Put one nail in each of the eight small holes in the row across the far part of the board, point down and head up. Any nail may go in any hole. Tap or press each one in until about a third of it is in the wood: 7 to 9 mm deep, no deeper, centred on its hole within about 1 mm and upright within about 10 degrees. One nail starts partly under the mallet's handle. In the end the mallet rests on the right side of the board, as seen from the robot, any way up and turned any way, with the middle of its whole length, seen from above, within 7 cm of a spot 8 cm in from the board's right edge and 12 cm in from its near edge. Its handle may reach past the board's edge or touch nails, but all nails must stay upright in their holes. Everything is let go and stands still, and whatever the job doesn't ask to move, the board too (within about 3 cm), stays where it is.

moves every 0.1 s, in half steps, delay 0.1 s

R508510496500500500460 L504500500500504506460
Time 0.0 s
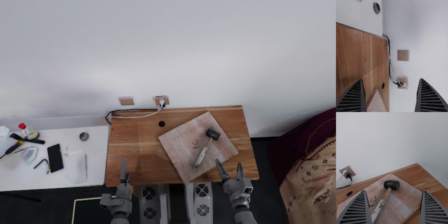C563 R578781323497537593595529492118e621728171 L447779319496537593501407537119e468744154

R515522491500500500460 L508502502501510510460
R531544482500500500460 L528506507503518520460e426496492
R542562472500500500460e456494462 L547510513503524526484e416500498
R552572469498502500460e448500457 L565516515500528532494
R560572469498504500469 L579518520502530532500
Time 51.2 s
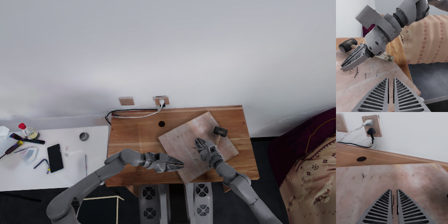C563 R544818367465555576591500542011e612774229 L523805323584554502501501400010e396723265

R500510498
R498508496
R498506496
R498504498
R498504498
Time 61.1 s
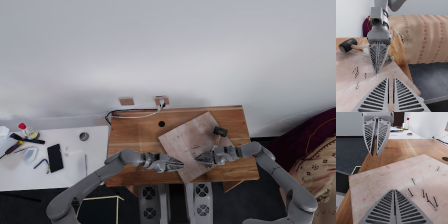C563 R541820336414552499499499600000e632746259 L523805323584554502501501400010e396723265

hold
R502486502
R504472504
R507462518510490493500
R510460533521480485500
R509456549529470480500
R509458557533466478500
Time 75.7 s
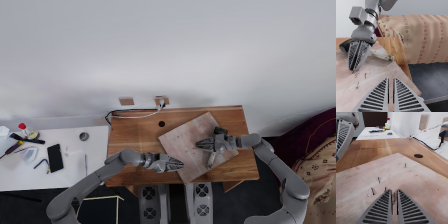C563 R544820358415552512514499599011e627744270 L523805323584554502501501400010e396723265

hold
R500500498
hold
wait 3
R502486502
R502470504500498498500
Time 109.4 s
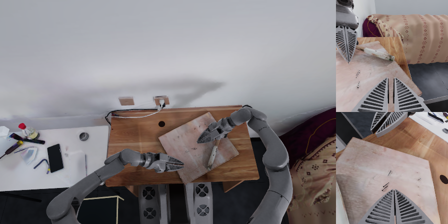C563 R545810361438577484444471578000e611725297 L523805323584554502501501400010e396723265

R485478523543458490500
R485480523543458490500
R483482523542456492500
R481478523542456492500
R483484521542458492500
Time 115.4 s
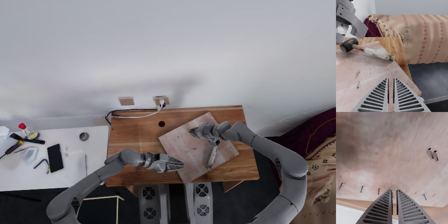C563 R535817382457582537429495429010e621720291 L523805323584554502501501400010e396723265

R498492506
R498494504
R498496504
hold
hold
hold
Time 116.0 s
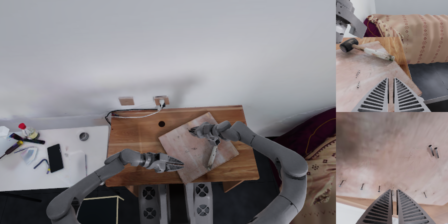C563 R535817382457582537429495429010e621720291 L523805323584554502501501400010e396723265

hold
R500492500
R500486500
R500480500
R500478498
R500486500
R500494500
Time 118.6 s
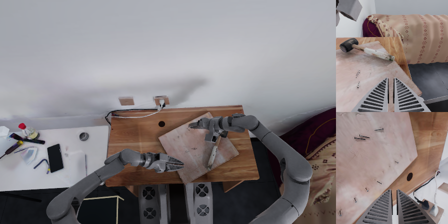C563 R533802383440574531424436505010e623723288 L523805323584554502501501400010e396723265

R510516509466548528500
R510516509466548528500
R508518506466546530500
R508520504466546530500
R508524502464546528500
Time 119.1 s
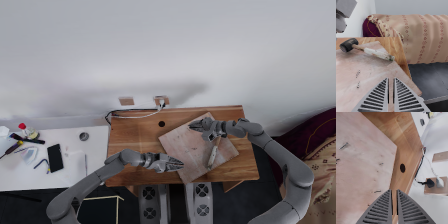C563 R533803385433565535456427552010e627728282 L523805323584554502501501400010e396723265

R508524502464546528500
R508524502466546528500e512526471
R508526502466546528500e510528470
R508538494462546528500
R506536496462544528500
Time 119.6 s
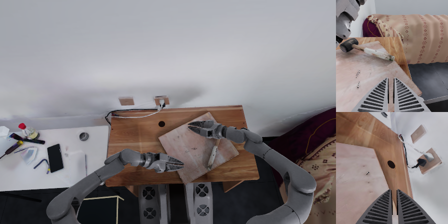C563 R533806386431558544504442581010e630732276 L523805323584554502501501400010e396723265

R504530500464544528500
R504532500467544526500
R502534496467544526500
R502534496469540524500
R502534496471536522500
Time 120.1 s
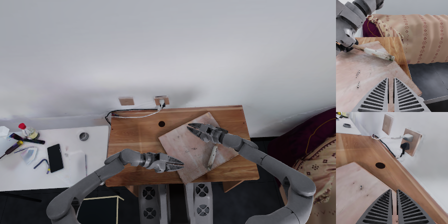C563 R532811386435554554549476583010e630736272 L523805323584554502501501400010e396723265

R500530496475530519500
R496528494479524515500
R496526496485516509500e492522494
R496524496490508505500e492522496
R501532486492504502500
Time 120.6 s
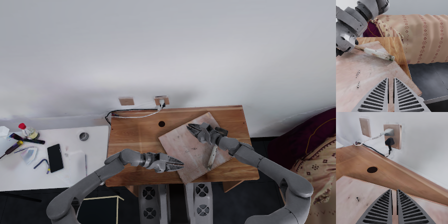C563 R532814387439553559569498573010e629739271 L523805323584554502501501400010e396723265

R505522490
R502510496
R502506498
R502508496
R502506498
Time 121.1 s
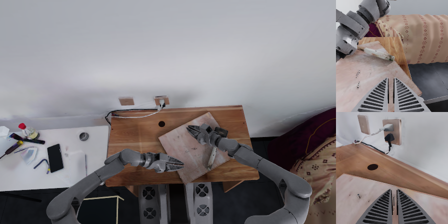C563 R532816386440554559570500572010e629741271 L523805323584554502501501400010e396723265

R502504498
hold
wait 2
R500506500
R500512498
R500512500
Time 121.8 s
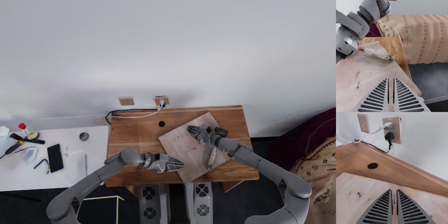C563 R532818386440555558570500572010e629741271 L523805323584554502501501400010e396723265

R500510500
R498508500
R498508498
R498506498
R498504498
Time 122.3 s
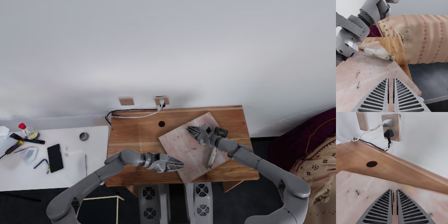C563 R532819386440555559570500571010e628742271 L523805323584554502501501400010e396723265

R498504496
R498504496
R498504496
R498502498
R498502498
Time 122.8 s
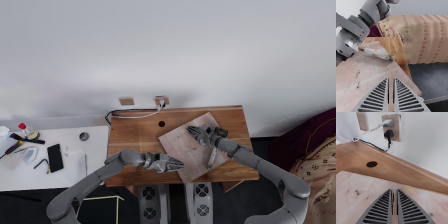C563 R532819386440555559570500571010e628742271 L523805323584554502501501400010e396723265

R498502498
R498502498500498500489
R498502498500498500489
hold
hold
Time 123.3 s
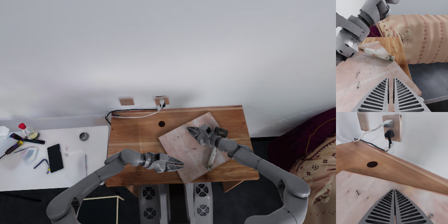C563 R532819386440554558569500572000e628742271 L523805323584554502501501400010e396723265

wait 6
R498490492
R497476488
R495468478500488500500
R494468470500476500500
R494476468502468500500
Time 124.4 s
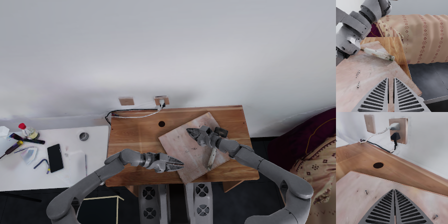C563 R530816381436555554564501577000e630740270 L523805323584554502501501400010e396723265

R496484470502464498500
R493488472502462500500
R489486471502462500500
R487492471502462500500
R485494471502462502500
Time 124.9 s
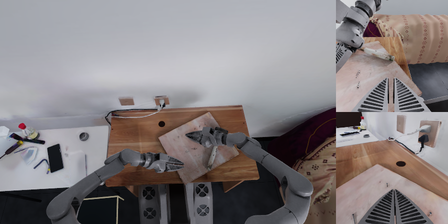C563 R528814371422555529535500594000e628739273 L523805323584554502501501400010e396723265

R486498469502462502500
R485500471502464500500
R487498485502480500500e471520520
R489498489502484502500e473520515
R493510480500482502500
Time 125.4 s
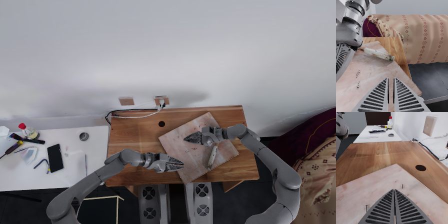C563 R526815364417555507508500600000e621742281 L523805323584554502501501400010e396723265

R491508485502484500500
R491508489500492500500
R492506494
R496504496
R496506496
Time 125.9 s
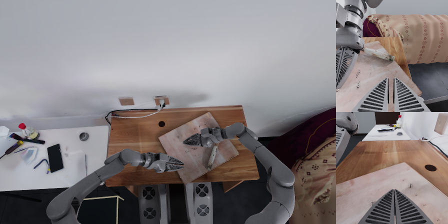C563 R525817361417555499500500600000e616745283 L523805323584554502501501400010e396723265

R496504496
R496504498
R498504500
R498504502
R500504502
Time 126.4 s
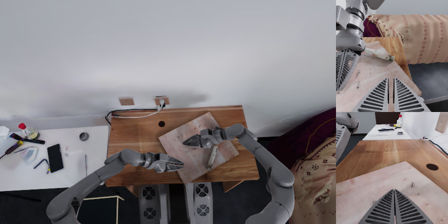C563 R524819360416555499500501600000e616745283 L523805323584554502501501400010e396723265

hold
hold
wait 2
R498498500502500500514
R498498500502500500512
R502484498500500500510
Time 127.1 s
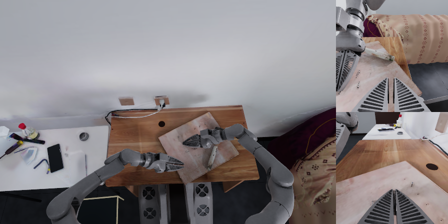C563 R524819361416555500500500600005e617745282 L523805323584554502501501400010e396723265

R506472498
R532458494500508502500
R555450487500514502500
R569470486500518502500
R565490485500516502500
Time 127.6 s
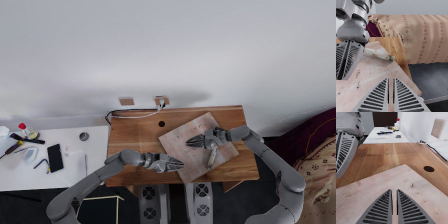C563 R531812358416554504505500600010e625741277 L523805323584554502501501400010e396723265

R555500485500514502500
R532496494502508502500
R522504495502506502500
R518508497502506502500
R518510495500506502500
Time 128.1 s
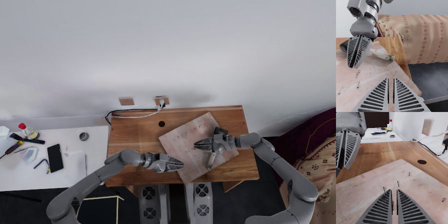C563 R541813355416553511513500599010e632738268 L523805323584554502501501400010e396723265

R514508493500506502500
R512508495
R506504496
R502504500
R500508500500504500500
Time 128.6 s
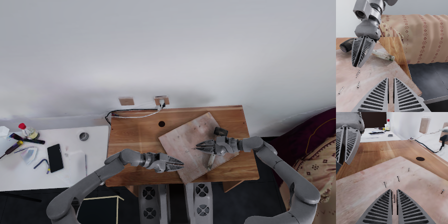C563 R544815354416552514516499599010e633738265 L523805323584554502501501400010e396723265

R500510500
R500510498
R500508500
R498506502
Re498510496
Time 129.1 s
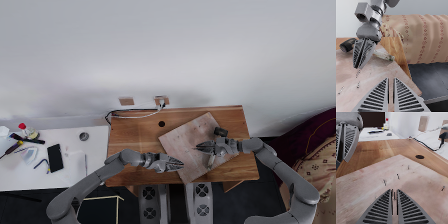C563 R544817353416552515518500598010e633739264 L523805323584554502501501400010e396723265

Re498508494
R502504496
hold
hold
hold
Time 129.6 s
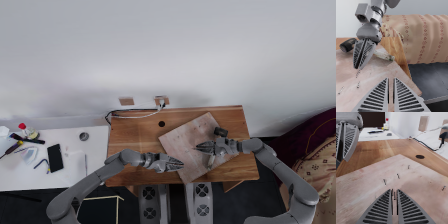C563 R544817353416552515518500598010e633740264 L523805323584554502501501400010e396723265

hold
hold
hold
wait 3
R498506500
R498512500
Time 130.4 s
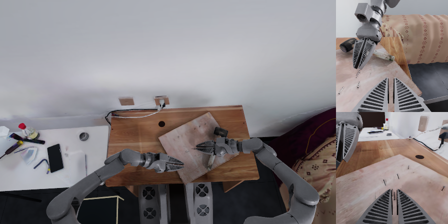C563 R544817353416552515518500598010e633740264 L523805323584554502501501400010e396723265

R498514502
R498510500
R498508500
R498508500
R498506498
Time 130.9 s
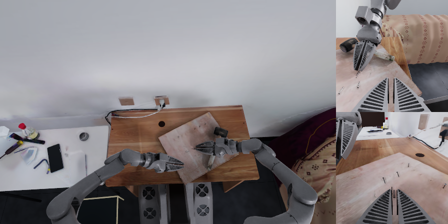C563 R544819354416552515518500598010e632741264 L523805323584554502501501400010e396723265

hold
hold
hold
hold
hold
hold
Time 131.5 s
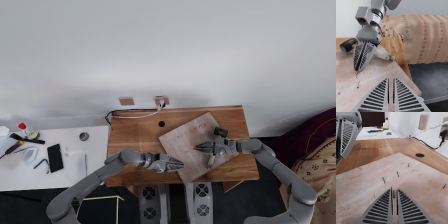C563 R544820354416552516518499598010e632741264 L523805323584554502501501400010e396723265

hold
R500502498500498500489
R500502498498498500489
hold
hold
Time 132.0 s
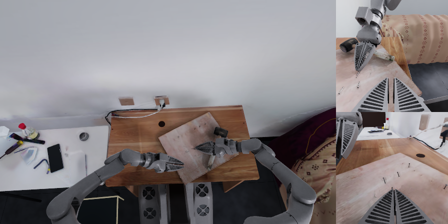C563 R543820354416552515517499599000e632742265 L523805323584554502501501400010e396723265

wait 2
R500488502
R500472504502500500500
R497460510513486491500
R497456518523474481500
R492450532531466476500
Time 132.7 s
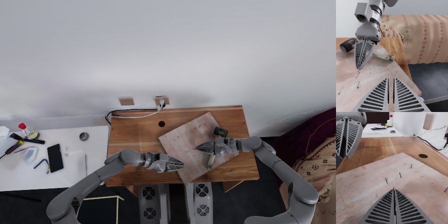C563 R544817353418556511510495599000e632739266 L523805323584554502501501400010e396723265

R488452533535460474500
R484454535537456474500
R482456537537456474500
R482462537538456472500
R482464535540456472500
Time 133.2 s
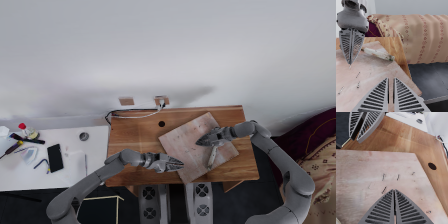C563 R544811360434575503470470590000e627735278 L523805323584554502501501400010e396723265

R480468533537454474500
R478472529536454472500
R480478529538454472500
R479482525536454472500
R479486521536454472500
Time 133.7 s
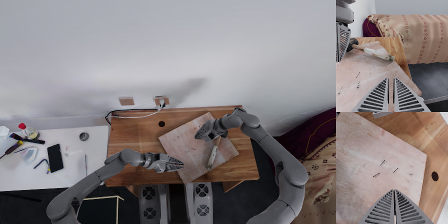C563 R542807368455589508430460559000e620731288 L523805323584554502501501400010e396723265

R479486521536452470500
R479490521536452470500
R479492521534454472500
R479498519534454472500
R481500519534454470500e487482515
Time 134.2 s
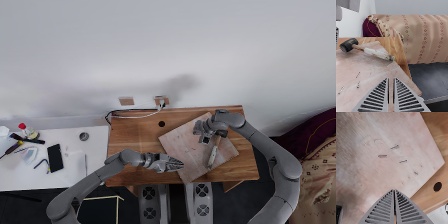C563 R540806375476594523405472514000e615727294 L523805323584554502501501400010e396723265

R481504515529456474500e489486511
R481498519529460476500
R485508511523468479500
R486514503517474485500
R490522501508484492500
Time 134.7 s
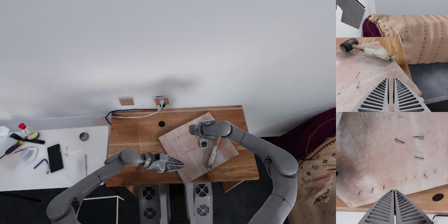C563 R537808381487590542402496479000e612726296 L523805323584554502501501400010e396723265

R492530498502494498500
R496520498
R498508498
hold
hold
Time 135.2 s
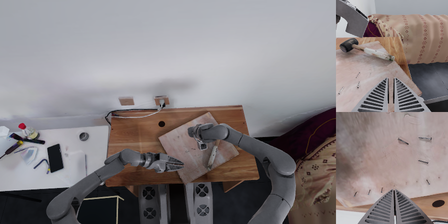C563 R536812381488589543403499474000e612728296 L523805323584554502501501400010e396723265

R498506500
R498512500
R498514498
R498514498
R498510500
R500508500
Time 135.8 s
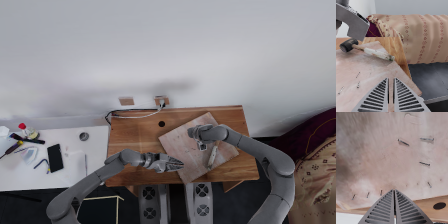C563 R536814381487589543403499474000e611729296 L523805323584554502501501400010e396723265

R500506500
R500508498
R498508498
R498508498
R500508498
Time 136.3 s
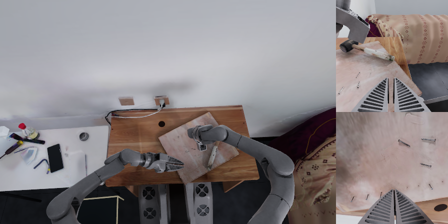C563 R536816381487589544403499474000e611730296 L523805323584554502501501400010e396723265

R500506498
hold
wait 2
R498500498498498498514
R498500500498498498512
R498496504500500500509
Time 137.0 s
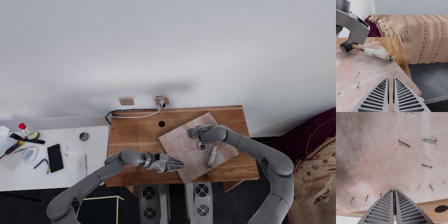C563 R536817381488589543403499474006e611730296 L523805323584554502501501400010e396723265

R498492508
R497494510
R495496510
R496496506
R498494504
